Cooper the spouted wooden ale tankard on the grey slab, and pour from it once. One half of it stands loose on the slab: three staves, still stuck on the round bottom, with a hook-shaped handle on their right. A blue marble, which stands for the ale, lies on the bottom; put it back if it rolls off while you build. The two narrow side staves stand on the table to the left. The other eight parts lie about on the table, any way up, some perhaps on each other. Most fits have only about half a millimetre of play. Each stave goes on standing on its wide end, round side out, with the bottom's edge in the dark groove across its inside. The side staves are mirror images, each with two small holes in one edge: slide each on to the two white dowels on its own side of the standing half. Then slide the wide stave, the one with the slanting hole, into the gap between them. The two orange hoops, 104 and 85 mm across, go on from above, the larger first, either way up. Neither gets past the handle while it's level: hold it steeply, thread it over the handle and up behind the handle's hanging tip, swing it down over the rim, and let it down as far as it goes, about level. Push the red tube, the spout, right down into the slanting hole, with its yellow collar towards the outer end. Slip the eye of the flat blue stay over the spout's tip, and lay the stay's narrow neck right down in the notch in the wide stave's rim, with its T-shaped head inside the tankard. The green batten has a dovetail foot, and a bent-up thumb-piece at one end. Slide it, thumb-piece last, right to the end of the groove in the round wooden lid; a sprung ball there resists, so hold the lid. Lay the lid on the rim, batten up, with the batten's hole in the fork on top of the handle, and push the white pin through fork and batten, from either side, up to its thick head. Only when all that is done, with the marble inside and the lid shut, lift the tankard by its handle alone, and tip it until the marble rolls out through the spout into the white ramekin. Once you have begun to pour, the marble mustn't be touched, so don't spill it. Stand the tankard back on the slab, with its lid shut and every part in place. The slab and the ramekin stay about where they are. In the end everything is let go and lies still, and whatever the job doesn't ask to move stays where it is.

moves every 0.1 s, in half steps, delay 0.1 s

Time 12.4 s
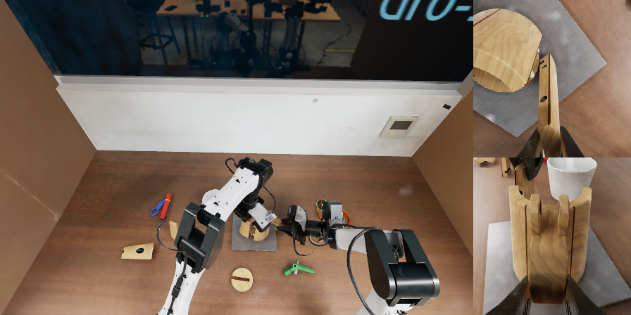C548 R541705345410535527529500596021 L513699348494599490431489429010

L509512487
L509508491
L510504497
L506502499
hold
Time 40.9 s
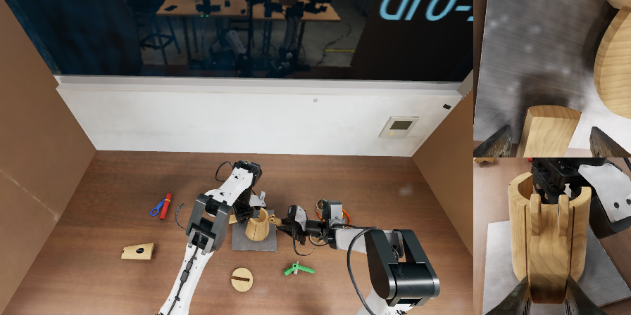C548 R541705345410535528529500596021 L507722361492598483530487406052

L500500500500500500460
L502498500500500500460
L504496502500500498467
L504496502502500496467
L504496502502500496467
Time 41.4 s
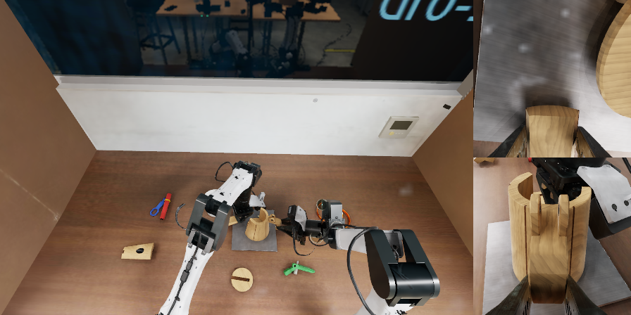C548 R541705345410535528529500596021 L506722361491598483530487406033

L504496500
L504496500
L502496502
L502496502
L504496500
L504496500
L502484500
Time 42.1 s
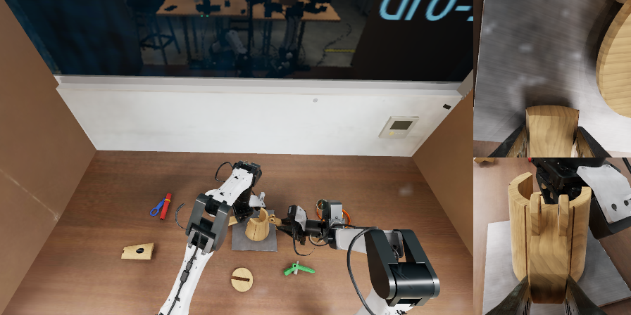C548 R541705345410535528529500596021 L506722361491598484530487406033

L502474500
L504462502
L506452505
L507444509
L509442513506500496490
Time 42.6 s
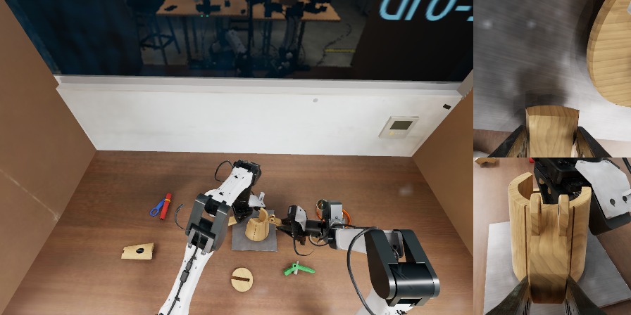C548 R541704345410535527529500596021 L505720359490598481531485406033

L509452515508500495490
L511466517508500495490
L507480511506500496490
L507482511506500496490
L507484509
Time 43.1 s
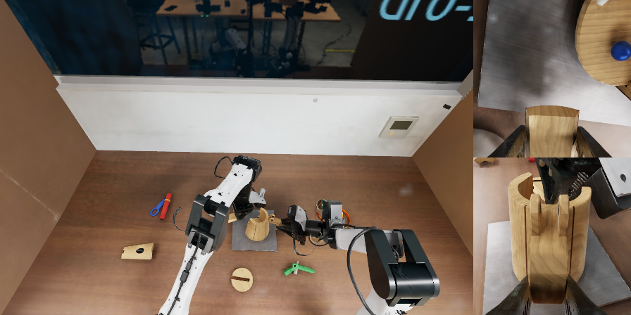C548 R541705345410535527529500596021 L506715360490598482531486406033

L507484509
L507484509
L504488506
L502492502
L500494500
